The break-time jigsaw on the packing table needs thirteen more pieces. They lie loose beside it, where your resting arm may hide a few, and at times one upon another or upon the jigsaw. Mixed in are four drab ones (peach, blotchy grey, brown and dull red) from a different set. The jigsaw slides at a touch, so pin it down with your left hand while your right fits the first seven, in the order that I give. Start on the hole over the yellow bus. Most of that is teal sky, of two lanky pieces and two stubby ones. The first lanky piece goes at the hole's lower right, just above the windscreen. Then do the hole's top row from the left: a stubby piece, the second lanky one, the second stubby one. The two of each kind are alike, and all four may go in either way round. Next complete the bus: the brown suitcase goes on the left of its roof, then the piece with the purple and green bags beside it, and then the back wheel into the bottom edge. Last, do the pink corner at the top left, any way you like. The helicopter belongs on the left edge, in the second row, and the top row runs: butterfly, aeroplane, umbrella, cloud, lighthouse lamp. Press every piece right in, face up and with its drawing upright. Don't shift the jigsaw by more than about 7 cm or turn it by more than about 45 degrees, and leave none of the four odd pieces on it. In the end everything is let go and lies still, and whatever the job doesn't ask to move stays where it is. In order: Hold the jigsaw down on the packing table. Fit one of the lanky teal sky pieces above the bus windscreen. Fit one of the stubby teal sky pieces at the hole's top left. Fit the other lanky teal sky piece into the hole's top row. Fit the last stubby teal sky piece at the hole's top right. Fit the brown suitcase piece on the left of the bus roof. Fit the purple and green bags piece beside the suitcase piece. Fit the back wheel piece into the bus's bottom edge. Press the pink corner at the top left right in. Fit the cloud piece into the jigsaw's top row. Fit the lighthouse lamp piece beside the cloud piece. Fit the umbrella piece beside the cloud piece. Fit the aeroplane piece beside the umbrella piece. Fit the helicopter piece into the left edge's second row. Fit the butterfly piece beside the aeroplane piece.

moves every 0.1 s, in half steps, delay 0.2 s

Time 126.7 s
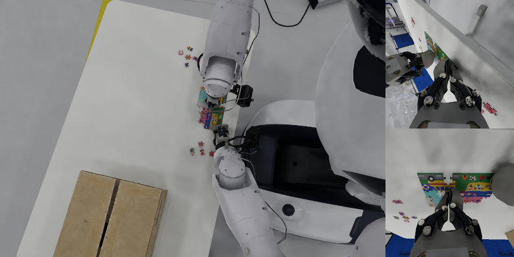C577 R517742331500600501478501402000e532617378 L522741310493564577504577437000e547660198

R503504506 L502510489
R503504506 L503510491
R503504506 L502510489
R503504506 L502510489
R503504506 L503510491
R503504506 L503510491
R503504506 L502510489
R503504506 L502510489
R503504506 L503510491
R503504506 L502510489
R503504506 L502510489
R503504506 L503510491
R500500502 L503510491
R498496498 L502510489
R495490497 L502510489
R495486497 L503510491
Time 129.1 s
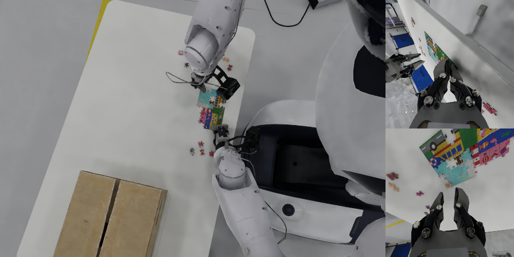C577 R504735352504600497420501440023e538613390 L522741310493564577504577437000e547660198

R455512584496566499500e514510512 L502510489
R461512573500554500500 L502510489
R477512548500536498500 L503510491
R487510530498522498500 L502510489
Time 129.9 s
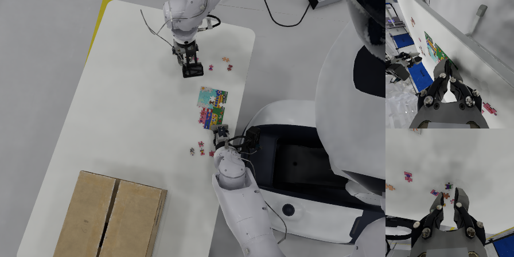C577 R494738370502600493401501487023e542616393 L522741310493564577504577437000e547660198

L502510489
L502510489
L503510491
L502510489
L502510489
L503510491
L502510489
L502510489
L502510489
R498512500 L503510491
R498522500 L503510491
R500522498 L502510489
R500516498 L502510489
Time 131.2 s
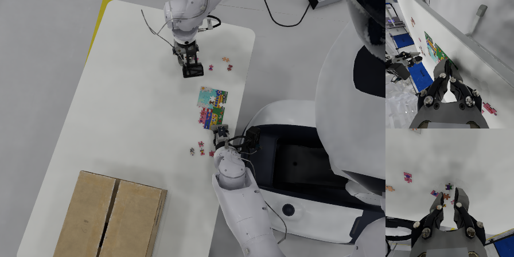C577 R493740370502600493401501488023e542617393 L522741310493564577504577437000e547660198

R500512498 L503510491
R502510498 L503510491
R502506498500500498489 L502510489
R502504500500500498489e493494493 L502510489
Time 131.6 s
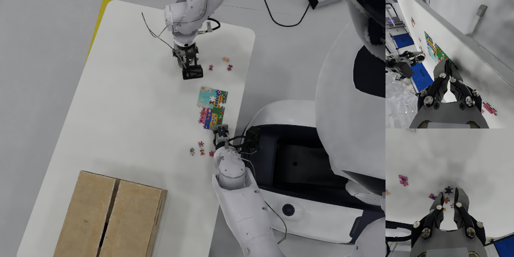C577 R493742370502600493401501488023e542619391 L522741310493564577504577437000e547660198

R504504499500500500493e493494495 L503510491
R506502501 L502510489
R506502501 L502510489
R506502499 L503510491
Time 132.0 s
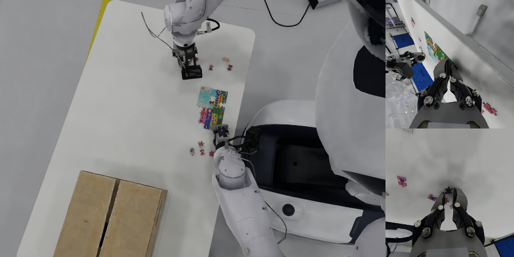C577 R493742370502600492401501489017e541619390 L522741310493564577504577437000e547660198

R504500499502498498506 L502510489
L502510489
R500492500 L503510491
R500484500 L502510489
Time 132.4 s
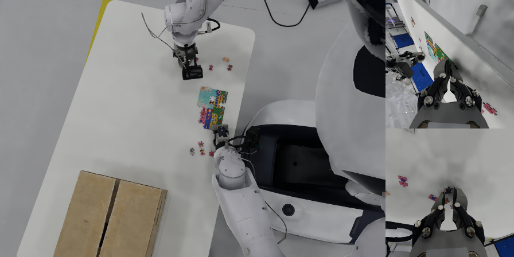C577 R493742370502600493401502488017e541618391 L522741310493564577504577437000e547660198

R496476501 L502510489
R492472503 L502510489
R492482501 L503510491
R492490501 L502510489
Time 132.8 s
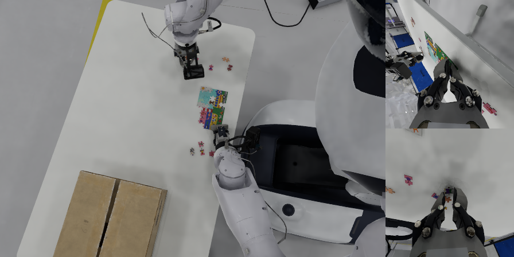C577 R495739369504600493401503487017e541617392 L522741310493564577504577437000e547660198

R492494501 L502510489
R492494501 L502510489
R492494501 L503510491
R492494501 L503510491
R494496501 L502510489
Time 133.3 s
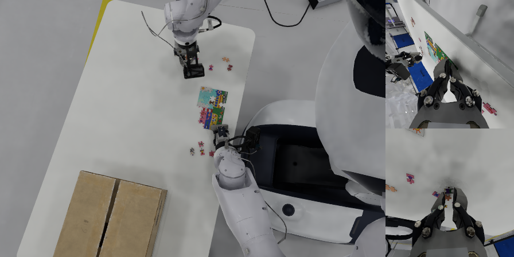C577 R494738369503600493401502487017e541615392 L522741310493564577504577437000e547660198

R496498501 L502510489
L503510491
L502510489
L502510489
L502510489
L503510491
R508496489500504500500 L503510491
R518492475500508500500 L502510489
R543492440498518500500 L502510489
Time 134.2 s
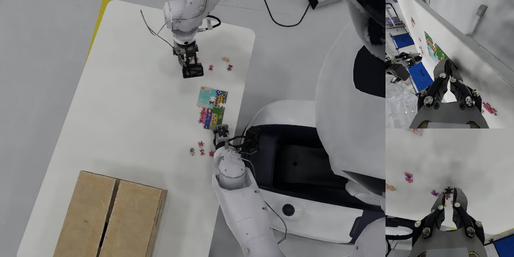C577 R495737368503600493401502490017e542615393 L522741310493564577504577437000e547660198

R561494415498524500500 L503510491
R575500401498524498500 L503510491
R579506400498526498500 L502510489
R578514406497524496500 L502510489
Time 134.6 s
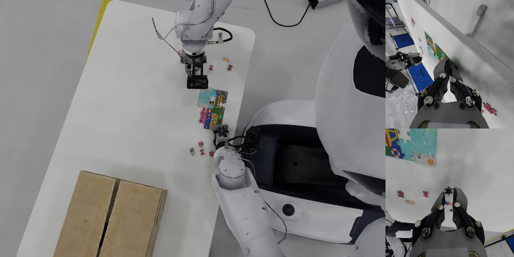C577 R503736355500600493400500506017e544616395 L522741310493564577504577437000e547660198

R573520411497522496500 L502510489
R552520435497514496500 L503510491
R538520458497506496500e507534491 L503510491
R518516483e507524495 L502510489
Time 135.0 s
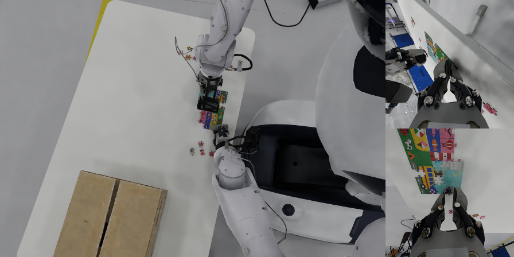C577 R516739339500600492403502522017e544620393 L522741310493564577504577437000e547660198

R513512490 L502510489
R504506497 L503510491
R503504495 L503510491
R503502495 L502510489
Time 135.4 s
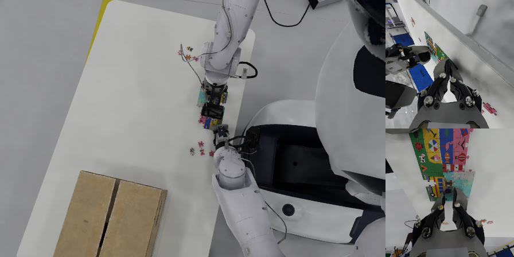C577 R518741337500600492403502524017e545624392 L522741310493564577504577437000e547660198

R503502495 L502510489
R504502497 L502510489
R504502497 L502510489
L503510491
L503510491
L502510489
L502510489
L503510491
L503510491
L502510489
R498502498 L502510489
L503510491
L503510491
L502510489
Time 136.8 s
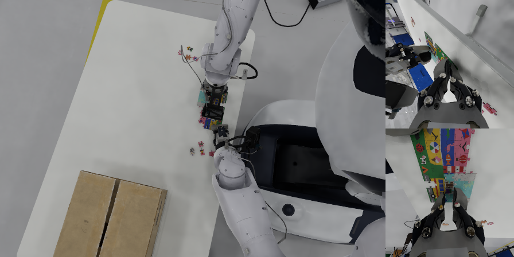C577 R518741336500600492403502524017e545624392 L522741310493564577504577437000e547660198

L502510489
L503510491
L503510491
L502510489
L502510489
L503510491
L502510489
L502510489
L503510491
L503510491
L502510489
R500500500500500500514 L502510489
L503510491
L503510491
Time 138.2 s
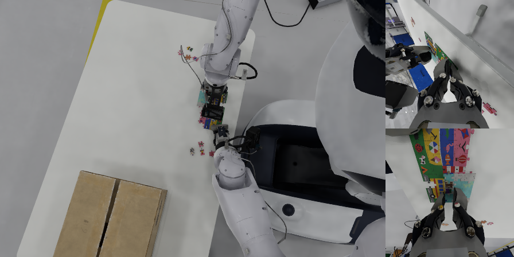C577 R518742336500600492403502524020e545624392 L522741310493564577504577437000e547660198

R500500500500500500492 L502510489
R500500500500500500490 L502510489
R500500500500500500493 L502510489
L502510489
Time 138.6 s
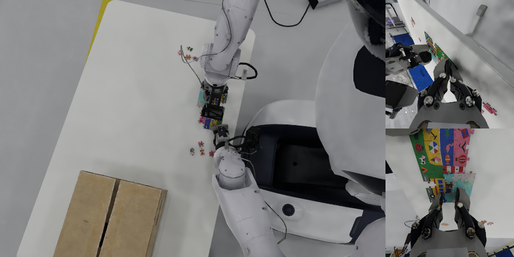C577 R518742336500600492403502524022e545624392 L522741310493564577504577437000e547660198

L502510489
L503510491
L502510489
L502510489
L503510491
R500496500 L502510489
R500494500 L502510489
R497494494500500500479 L502510489
R495496493502502500480 L503510491
